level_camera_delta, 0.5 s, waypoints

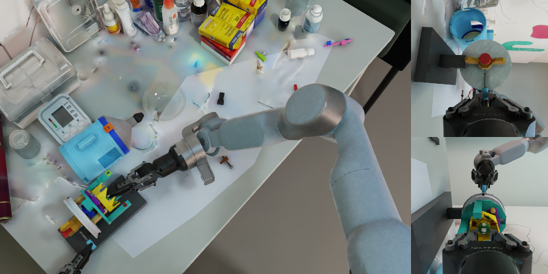R -225 1160 290, -87 1 -49, -2 -100 2, 22. L -263 1156 166, 52 5 85, -2 -100 6, 11. Camera 1280, 0 94 35, 100 0 0

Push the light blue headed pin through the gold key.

R500499501499500500492 L500502510503500500489
